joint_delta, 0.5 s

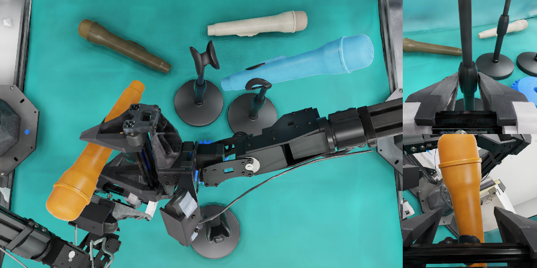R joints 12 17 0 -130 16 76, -93 152 306, 1 99 -12, 54 10 83, 69. L joints -45 27 24 63 99 -146, -71 142 127, 94 -31 -14, -31 -95 1, 22. Camera -161 5 798, 20 1 -98, 1 -100 -1

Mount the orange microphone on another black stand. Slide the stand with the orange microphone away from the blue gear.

R522371626527515475501 L500483500503507520478
